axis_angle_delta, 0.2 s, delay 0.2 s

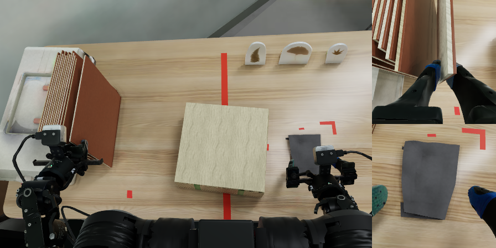R 244 -240 43, 74 4 -67, 8 -100 3, 94. L 254 343 194, 76 -7 -64, -2 -100 9, 5. Camera 1 5 928, 37 10 -92, 2 -99 -11

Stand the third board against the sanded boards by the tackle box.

right position: 0.0 0.0 0.0; rotation: -0.84 0.42 -0.35 0.1; gripper: 9.5
left position: -0.1 0.0 -1.5; rotation: -0.14 0.86 -0.49 0.9; gripper: 0.0
